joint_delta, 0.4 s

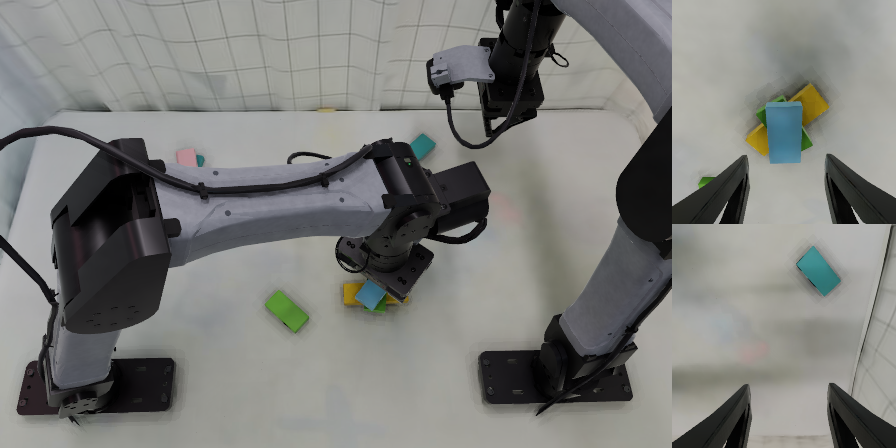R joints 14 106 98 -82 0 -76, 333 -230 171, 0 0 -100, 100 -1 0, 55. L joints -71 119 96 -66 0 -32, 132 -73 84, 2 -3 -100, -63 -78 2, 55. Camera -89 2 716, 43 -2 -90, -2 -100 1

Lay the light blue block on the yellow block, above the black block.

R485493490503495480500 L503513487506503497501
